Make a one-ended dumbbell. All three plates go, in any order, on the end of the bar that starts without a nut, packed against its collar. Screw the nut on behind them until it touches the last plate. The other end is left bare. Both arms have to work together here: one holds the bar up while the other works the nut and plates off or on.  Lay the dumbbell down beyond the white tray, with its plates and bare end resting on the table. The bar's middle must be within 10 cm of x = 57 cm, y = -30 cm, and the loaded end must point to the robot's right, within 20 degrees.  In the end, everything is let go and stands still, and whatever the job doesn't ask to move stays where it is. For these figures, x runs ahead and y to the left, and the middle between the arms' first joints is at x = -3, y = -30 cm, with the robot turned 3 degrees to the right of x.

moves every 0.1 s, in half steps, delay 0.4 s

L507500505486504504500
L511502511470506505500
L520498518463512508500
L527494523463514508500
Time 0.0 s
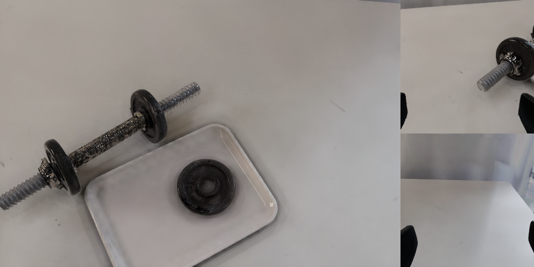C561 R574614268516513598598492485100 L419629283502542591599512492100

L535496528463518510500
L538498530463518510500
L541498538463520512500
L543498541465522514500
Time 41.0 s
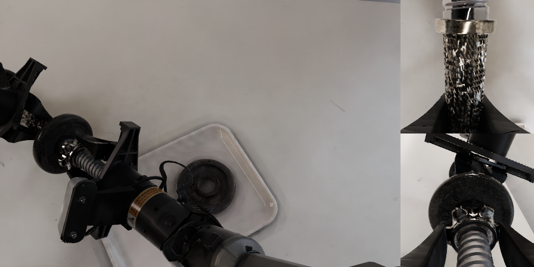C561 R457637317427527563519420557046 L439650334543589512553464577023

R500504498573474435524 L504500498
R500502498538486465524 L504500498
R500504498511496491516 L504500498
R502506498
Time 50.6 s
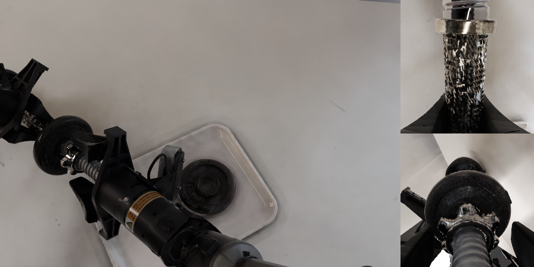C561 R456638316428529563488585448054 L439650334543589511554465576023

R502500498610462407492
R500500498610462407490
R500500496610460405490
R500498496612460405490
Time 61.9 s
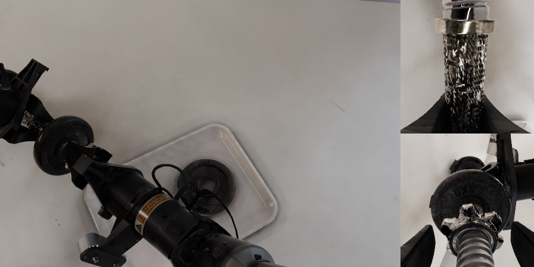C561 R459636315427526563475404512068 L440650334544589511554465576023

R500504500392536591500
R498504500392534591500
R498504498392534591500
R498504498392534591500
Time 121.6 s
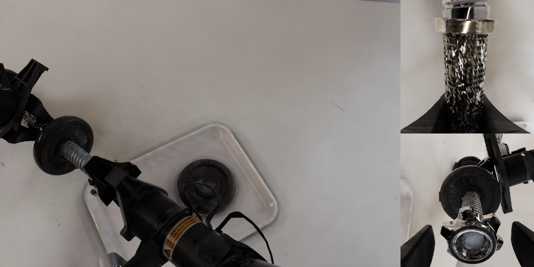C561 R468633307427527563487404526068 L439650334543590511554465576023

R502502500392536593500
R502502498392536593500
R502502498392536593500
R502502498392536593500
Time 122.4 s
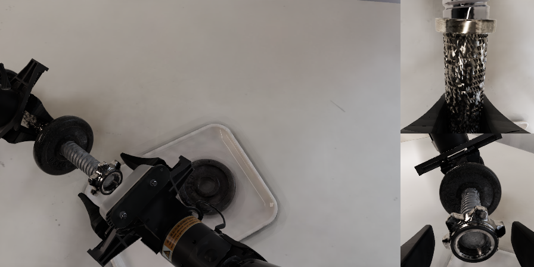C561 R468634307428528563569520570068 L439650334543590511554465576023

R502498500394538595500
R502498500394538595500
R502498500394538593500
R502498500394538593500
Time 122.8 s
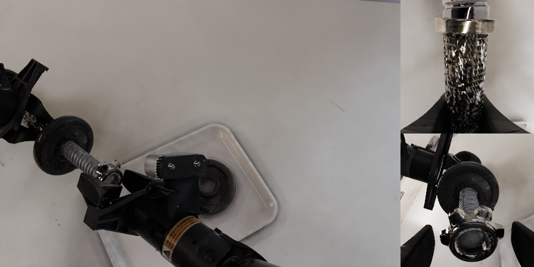C561 R468634307428529563552582522068 L439650334543590511554465576023

R502498498464514534466
R504500498533490474466
R504500498585472430481
R504498498603466414490
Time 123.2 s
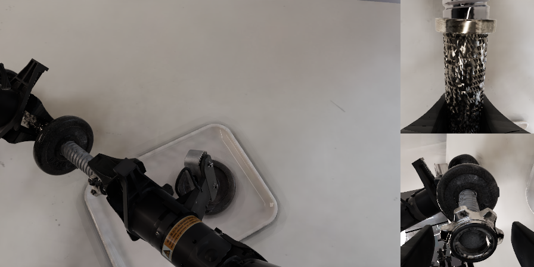C561 R468633306428529563502592460068 L439650334543590511554465576023

R504498498608464409490
R504500498608464409490
R504500498608464409490
R504498498610462409490
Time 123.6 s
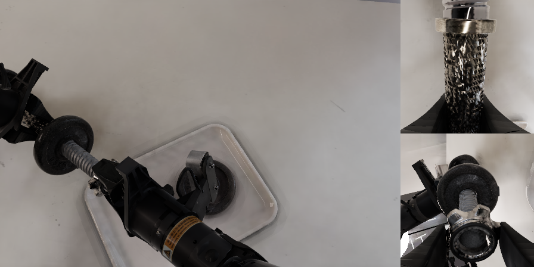C561 R468633307428529563527595487046 L439650334543589511554465576023

R504500498610462407490
R502500496610462407490
R502498496610462407490
R502498496610462407490
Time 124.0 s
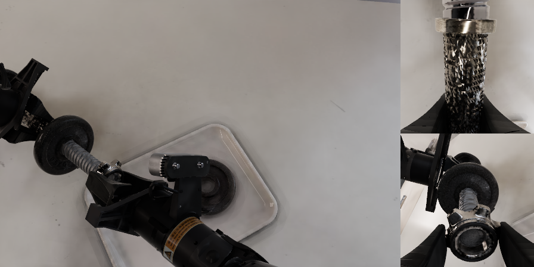C561 R468634306428528564565559547046 L439650334543589511554465576023

R502498496610462407490
R504498498608462407490
R504498498608462407490
R504500498608464409490
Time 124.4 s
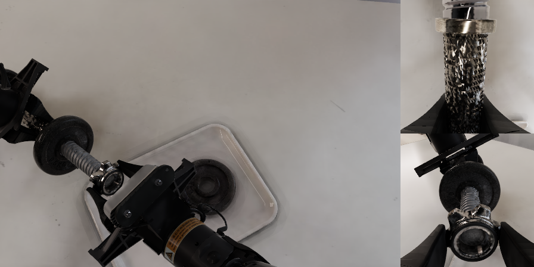C561 R469633306428527563562484577046 L439650334543589511554465576023

R504498498608462409490
R504498498608464409490
R504498500608464409490
R504498498608464409490
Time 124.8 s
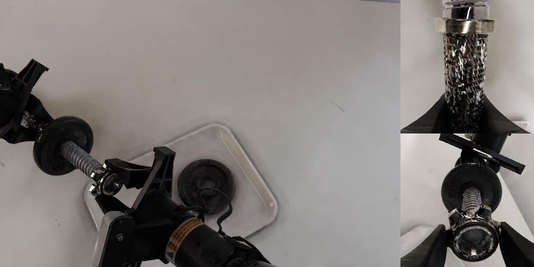C561 R469633306427528563517419556046 L439650334543589511555465576023

R509496495572476440490
R513496492537488470490
R515494490511498493490
R515492490
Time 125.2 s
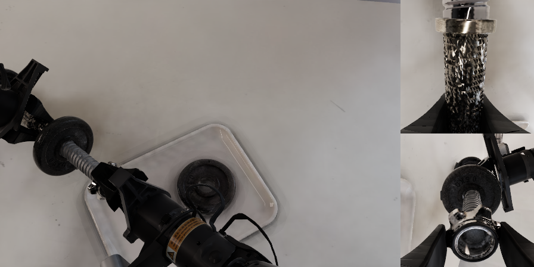C561 R469633306427528562462408496046 L439650334543590510555465576023

R511492495
R506490497
R502490500
R502488500
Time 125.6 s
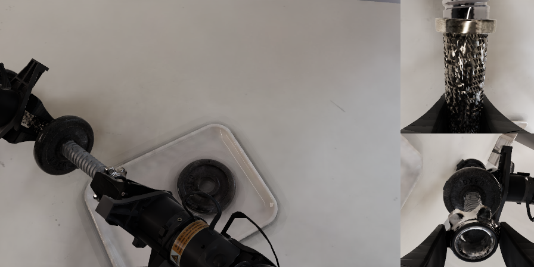C561 R470633304427529562450416480046 L440650334544589511554465576023

R502488502
R502488502
R502490502
R502494502
hold
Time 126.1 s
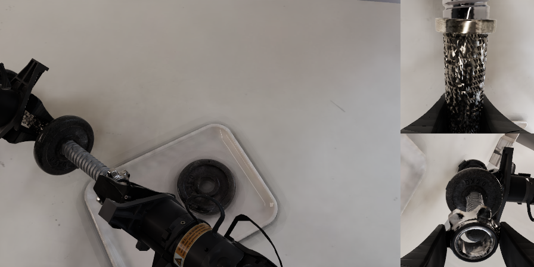C561 R471633304427529562450416480046 L440650334544589511554465576023

hold
hold
hold
R521498486496502498490
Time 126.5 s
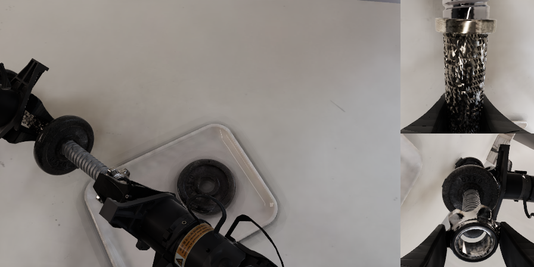C561 R471632304427528562451415480046 L440650334544589511554465576023

R541496471492504497490
R557506469479508494490
R562520475467512490490
R566532482458518487490
R569538486454522485490
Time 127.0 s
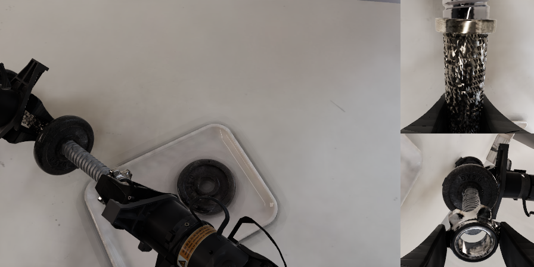C561 R474631302427528563451415481046 L440650334544589511554465576023

R569542486452524487490 L500504500502500502490
R571542486452524487490 L500506500502500504490
R571540484454526487490 L500508500505500506490
R571540484454526487490 L500510500507500507490
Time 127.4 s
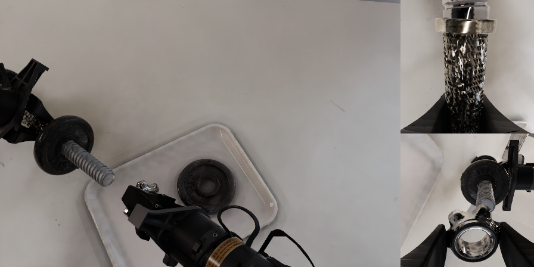C561 R484632298434542562446416500046 L440650334544589511554465576023

R568540482456528487490 L500510498507500507490
R568538482456530487490 L500512498507500509490
R564534481456530487490 L498512500507500509490
R562532481458530487490 L498512500507500509490
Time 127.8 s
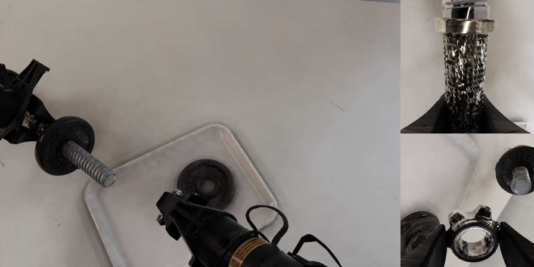C561 R494637296445560558443422527046 L440650334542590512554464576023

R561528485460532486490 L498512500507500509490
R563526489464532484490 L496512500507500509490
R563524489464530484490 L496510500505500507490
R561524487462532484490 L494508503505500506490
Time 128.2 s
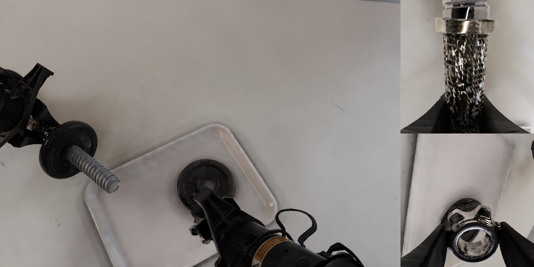C561 R504642292457576549447435554046 L440651333539591515556464575023

R559524485462534486490 L494506503
R557524484460534486490 L494506503
R558528481460534484490 L496506500
R558530481458534483490 L496506500
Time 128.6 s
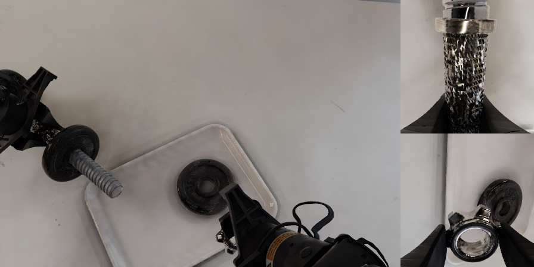C561 R514645291471587540452450572046 L441652333537591516557463574023

R556532480458534483490 L496506498
R556530480458534483490 L496504500
R554530478460532482490 L496504500
R554528478460532482490 L496502500
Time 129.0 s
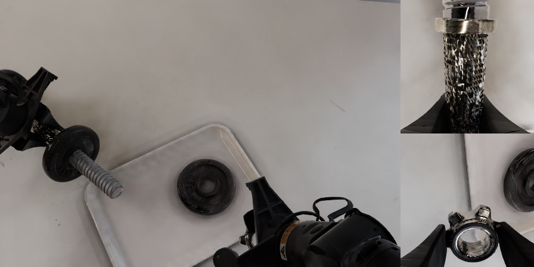C561 R522648289482594528465467588046 L441652333537591517557463573023

R542534479466526484490 L496502500
R532538482472518487490
R522536483481512490490
R517532486485506494490
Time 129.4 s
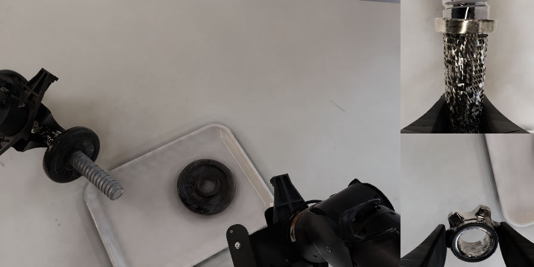C561 R530651287493599512480486597046 L441652333537591517558463573023

R513530488489504495490
R511530489491502495490
R511530489491502495490
R511530487491502495490
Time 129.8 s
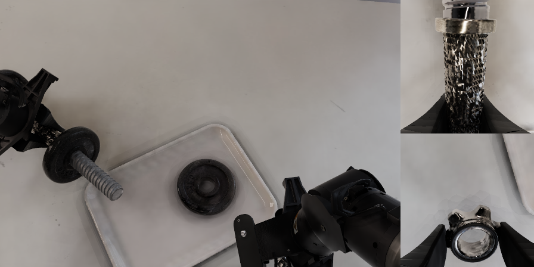C561 R532656286497600505487495599046 L441652333537592517558463573023

R511530487491502495490
R511528487491500495490
R511522487491500495490
R512516485491500495490
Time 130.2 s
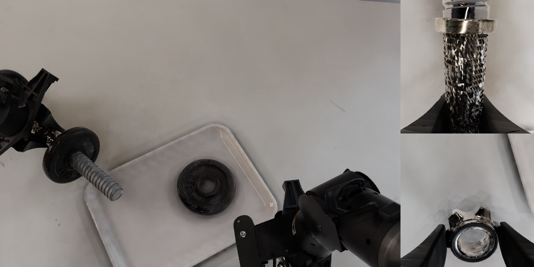C561 R532658287497600504488496599046 L441652333536592517558463573023

R512514485491500495490
R512512485491500495490
R511512487491500495490
R511510487492500497490
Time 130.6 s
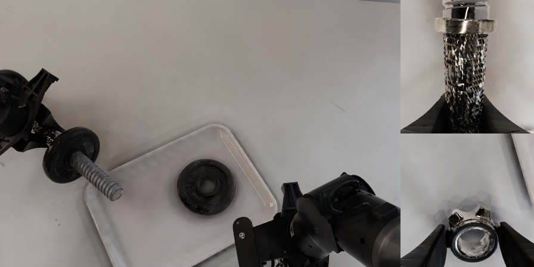C561 R532660287497600504488496599046 L441652333536592517558463573023

R509506491494500497490
R505504493
R503502494
hold
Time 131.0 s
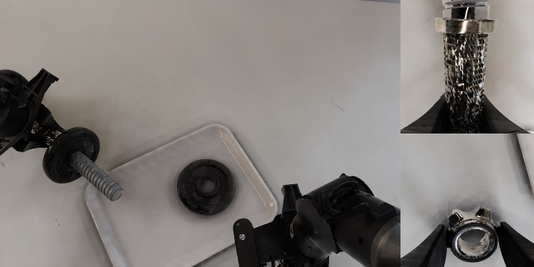C561 R533661286498600503489497599046 L441652333536592517558463573023

hold
hold
R502500498500500500514
R500500498500500500514
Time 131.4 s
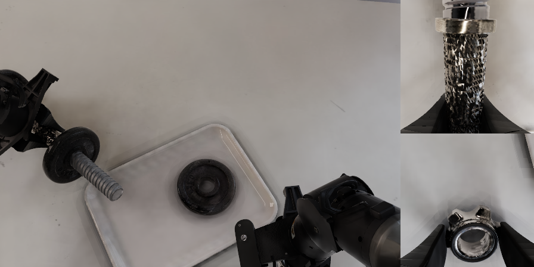C561 R533662286499600502489498599046 L441652333536592517558463573023

R500500500500500500509
hold
hold
hold
R488466503504502504500
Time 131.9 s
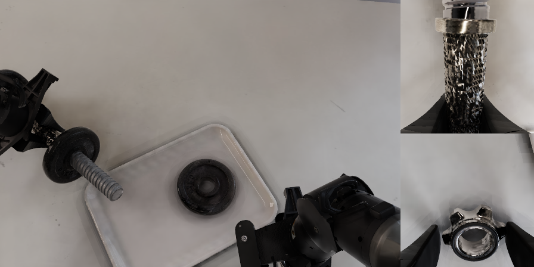C561 R534662285499600501489499599058 L441652333536592517558463573023

R477432507509506505500
R451424514517516510540
R428432520524522515540
R438456519520520514526
R434460522520522518507
R425458529525524523500
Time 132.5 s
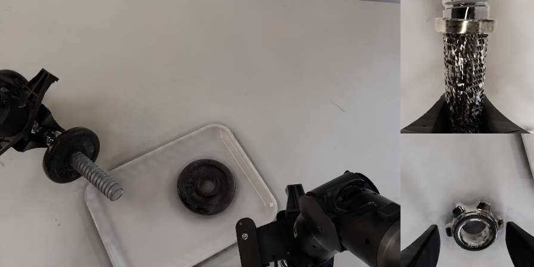C561 R532655285498600503492496600074 L441652333536592517558463573023

R433462528523520522500
R427458528523522524500
R421454529521526528500
R434458526519520524500
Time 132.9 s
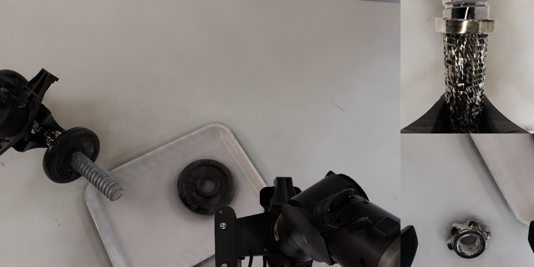C561 R522650286492599512506489599099 L441652333536592517558463573023

R429456528517522528500
R421452529518526530500
R434458524515520524500
R430458524513522529500
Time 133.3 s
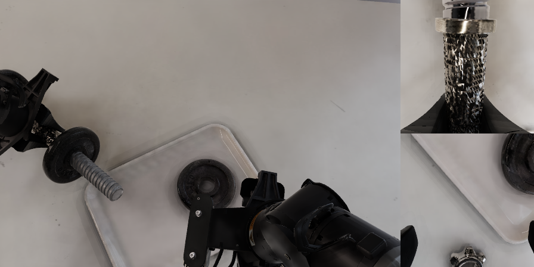C561 R512647289484596521521482596099 L441652333536592517558463573023

R422456525512524533500
R409452528510528539500
R405450529509530541500
R404452527507530543500
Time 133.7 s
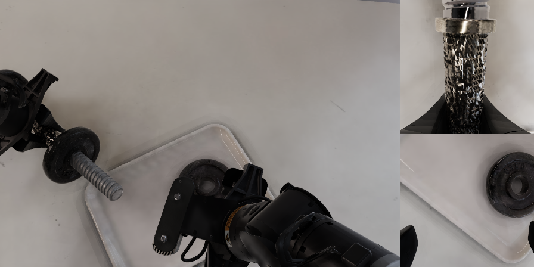C561 R504642291476593529534480592099 L441652333536592517558463573023

R406452527505530544500
R405454531503528542500
R403456533503524540500
R408468545503516530500
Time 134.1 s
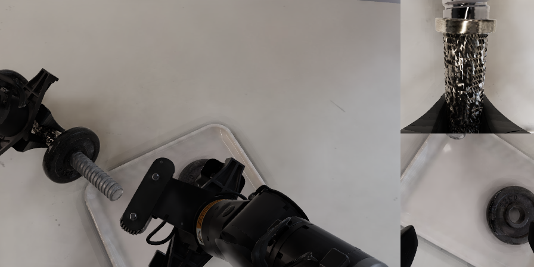C561 R491637295465586537553486583099 L441652333536592517558463573023

R413480552504508520500
R422488555505504511500
R446488536505500507500
R455490527503500506500
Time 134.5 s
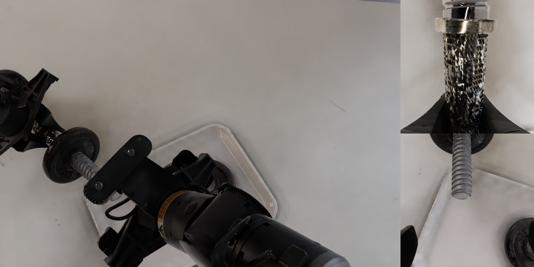C561 R478633300456579543567498574099 L441652333536592517558463573023

R459490525
R459492527
R462492522
R468490520
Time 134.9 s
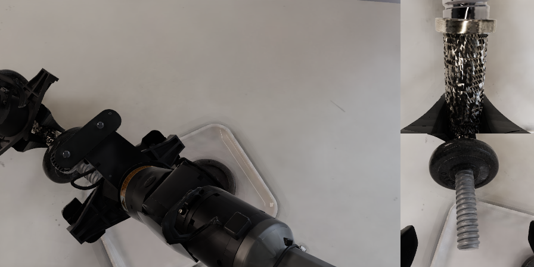C561 R469634307454577544569500572099 L441652333536592517558463573023

R472488515
R475488513
R475488513
R475488513
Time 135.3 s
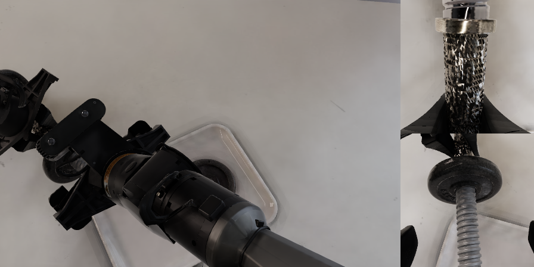C561 R464635311454577544569500572099 L441652333536592517558463573023

R475488513
R479486508
R484486504
R488484501
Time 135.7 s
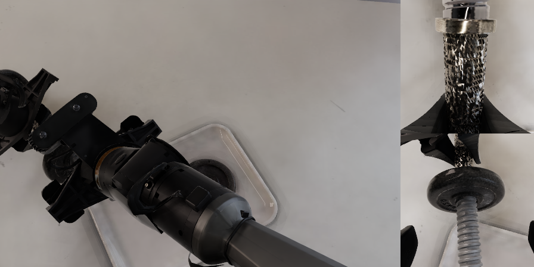C561 R462636313454577544569500573099 L441652333536592517558463573023

R488484501
R488484499
R488484499
R490486501
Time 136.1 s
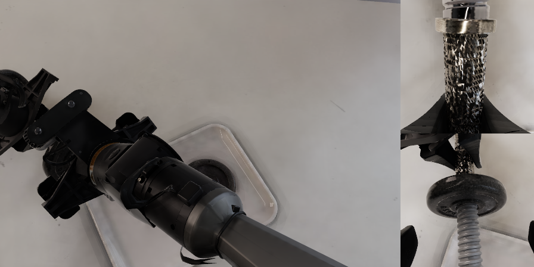C561 R461636314454577544569500573099 L441652333536592517558463573023

R492490501
R494492501
R496496498
R496496498
